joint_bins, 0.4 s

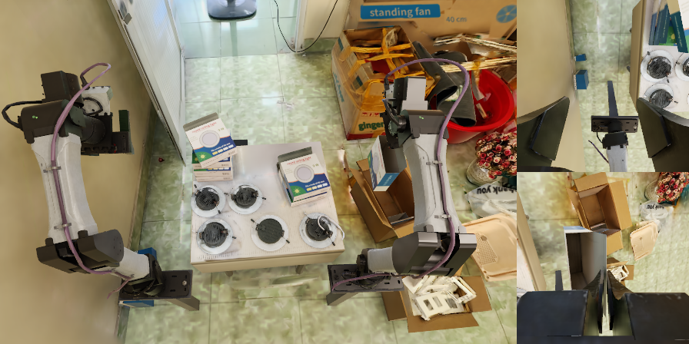R joints -5 79 87 -62 17 -14, 305 -392 259, 54 -34 -77, -5 -93 37, 4. L joints 12 86 111 -87 5 10, 280 359 305, 49 0 -87, 0 -100 0, 87. Camera -165 -12 962, 49 1 -87, -3 -100 -2

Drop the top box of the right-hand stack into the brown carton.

97 176 130 151 153 187 6 128 128 128 128 128 128 255
